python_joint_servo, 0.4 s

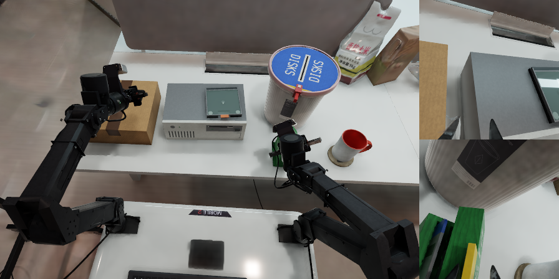R joints 24 55 24 -1 35 -19, 304 -280 138, 85 -25 -46, 6 -83 56, 18. L joints -1 64 59 -25 18 -13, 363 253 265, 81 -31 -50, -13 -92 36, 23. Camera -186 -9 864, 54 3 -84, 6 -100 1
right.servo_j([0.423, 0.964, 0.426, -0.020, 0.613, -0.328])
right.gripper.move(0.018)
left.servo_j([-0.019, 1.114, 1.038, -0.440, 0.312, -0.223])
left.gripper.move(0.023)

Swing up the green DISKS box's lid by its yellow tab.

right.servo_j([-0.026, 0.853, 0.386, -0.025, -0.016, -0.027])
right.gripper.move(0.017)
left.gripper.move(0.024)
